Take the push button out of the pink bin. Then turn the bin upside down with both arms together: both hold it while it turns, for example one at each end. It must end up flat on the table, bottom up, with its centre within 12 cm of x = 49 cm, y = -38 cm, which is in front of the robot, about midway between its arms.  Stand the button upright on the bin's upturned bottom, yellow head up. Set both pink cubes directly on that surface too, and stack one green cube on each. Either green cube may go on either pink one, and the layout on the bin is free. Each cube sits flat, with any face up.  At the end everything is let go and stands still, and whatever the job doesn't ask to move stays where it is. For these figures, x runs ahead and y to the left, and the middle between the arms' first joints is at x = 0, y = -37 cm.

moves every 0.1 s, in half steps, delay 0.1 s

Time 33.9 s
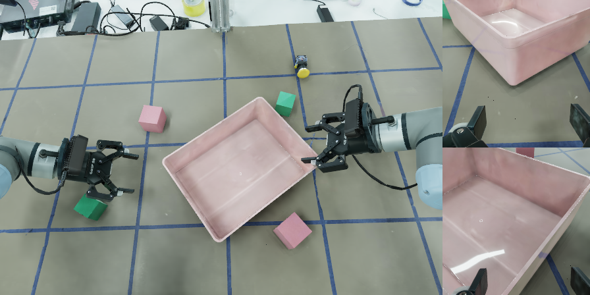C566 R542652323424563517524502597088 L438654305585553501501500400088

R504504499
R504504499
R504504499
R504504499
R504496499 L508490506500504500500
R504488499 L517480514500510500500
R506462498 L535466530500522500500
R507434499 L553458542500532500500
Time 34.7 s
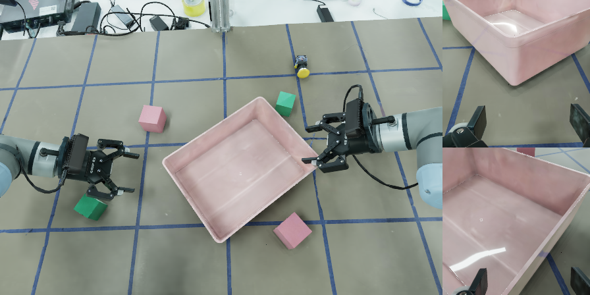C566 R542652323424563517523502597088 L439653306585553499499500400088

R526422484503496503500 L549466537500528500500
R544418469504494507500 L541474531500524500500
R574438445506488513500 L527486520500514500500
R598458427508484519500 L515492511500508500500
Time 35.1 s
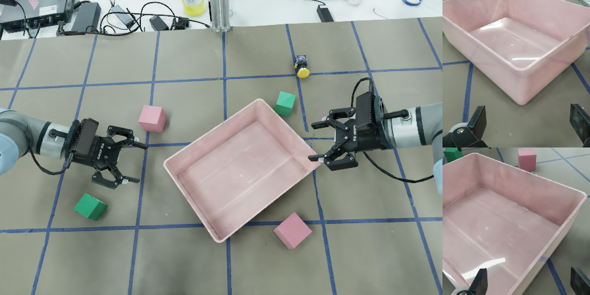C566 R544644321423562516522502598088 L444649310584553490488500401088

R600496423507484521500 L507498505
R597526426507486521500 L503500503
R571544444504490515500
R548556463503494510500
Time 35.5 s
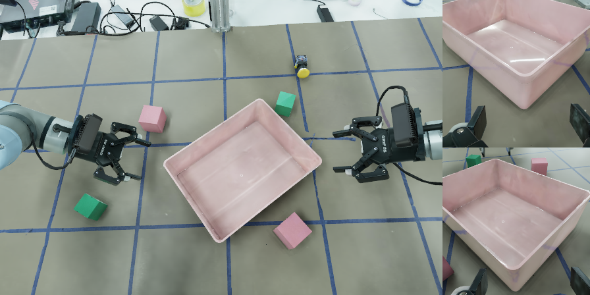C566 R556642312418556512515501599088 L446648311584553488486500401088

R528546477502496506500
R514532489
R508518494
R503508497
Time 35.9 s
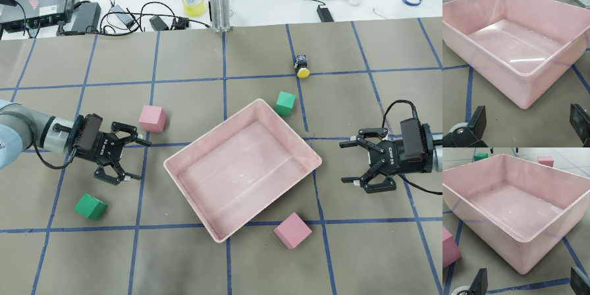C566 R560648309416553511513500599088 L446648311584553488486500401088

R502504499
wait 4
L506500498
L513502497
R496504501 L536516494
R491508502 L559532490
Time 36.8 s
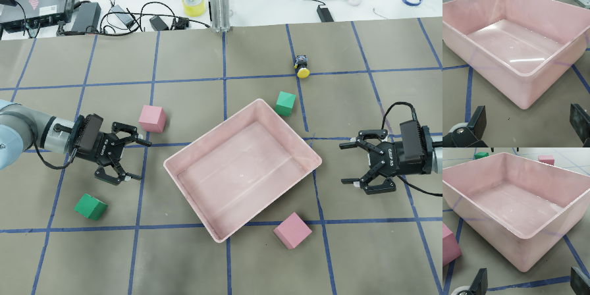C566 R561649309416553511513500599088 L446649311584553488485500401088

R467522504 L584548488
R444536507 L601562484
R420550509 L594560485
R402560513 L584552485
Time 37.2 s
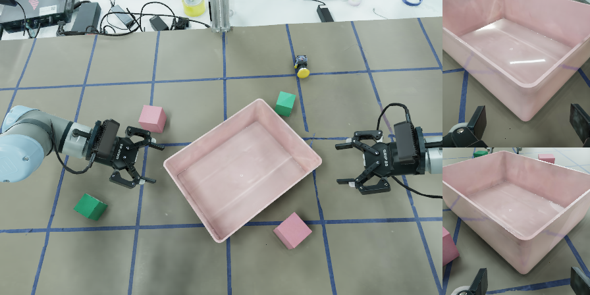C566 R558651309416553511513500599088 L455654310584553488486500401088

R411554511 L559536490
R422546509 L538524492
R444532505500500500460 L523514497500500500460
R463520502500500500460 L513508497500500500460
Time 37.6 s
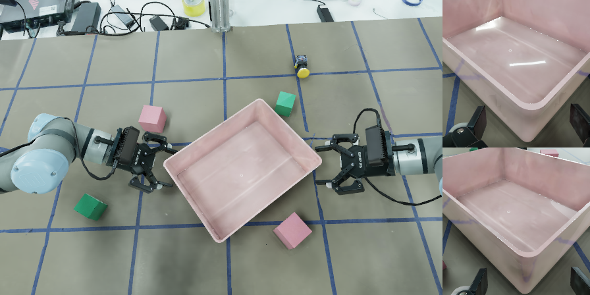C566 R547658311416553511513500599088 L463658309584553488485500401088

R477512501500500500460 L509506498500500500460
R487506500 L504504499
R493504501500500500460 L504502499500500500460
R493502498498500501460 L504500499499500498460
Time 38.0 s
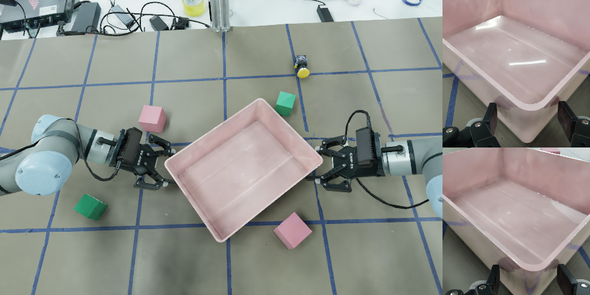C566 R544660311416553512513499599064 L464659309584553488485500401067

R499498496498500501460 L497496497499500498460
R500498497498500501460 L499496498500500500460
hold
hold
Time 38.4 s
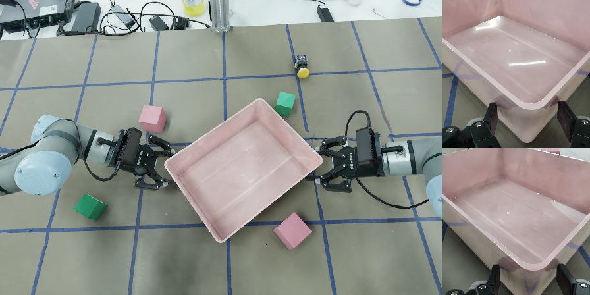C566 R544660311416553511513500599063 L463659309584553488485500401066

R499498498500498500460
R497498500500500500460
R497498500500500500460
R497498500500500500460
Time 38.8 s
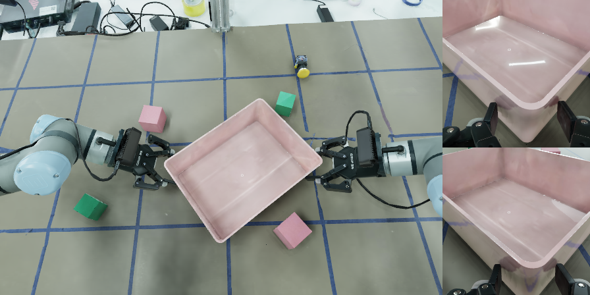C566 R545660311416553511513500599061 L463659309584553488485500401066

hold
R496498498
R496498498
R496498498
R496498498
R496492498 L502492499
R496484498 L502488499
R496454498 L502456499
R496426498 L504428499
R494384499 L503384500
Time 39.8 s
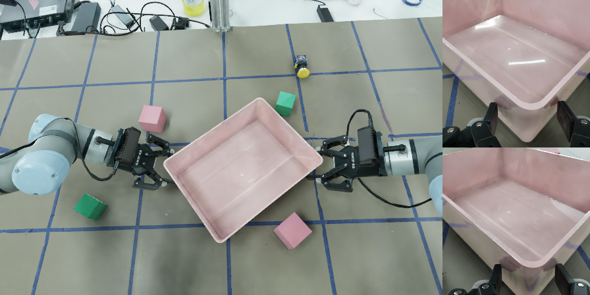C566 R545657311416553511514500599061 L463657308584554488485500401066

R494352499 L503352500
R491328505 L501328502499498498490
R486314511500498500490 L497312503500496500490
R478314526500494500490 L488312505499492498490
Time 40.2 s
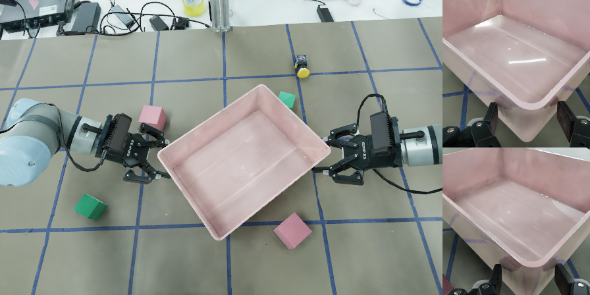C566 R545642311416553511513500599060 L463642309584554488486500401066

R469318541500488500490 L481318508502488499490
R462350555501484504490 L473350512501484494490
R457380564500482510490 L467380514501482492490
R454420567501480520490 L466420515500480482490
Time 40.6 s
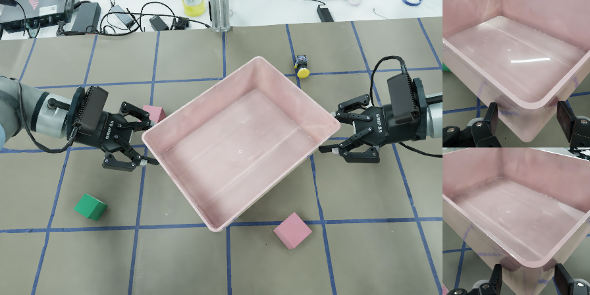C566 R542621316416553508510500600060 L461621310584553491490500401065

R452450568502480527490 L466450518498480473490
R457472558501484536490 L471472516499484464490
R464486548500486541490 L477484513498486457490
R473494533491492546490 L486490509490490454490
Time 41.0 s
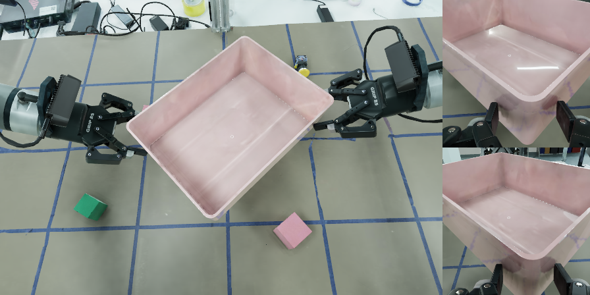C566 R537613324410544501502500600058 L457613311589545498497500400064

R481498521483496548490 L492490506483492451490
R488504510463502549490 L497486505462490451490
R493508504443506550490 L499480506444490450490
R495514497417512547490 L500474510419486452490
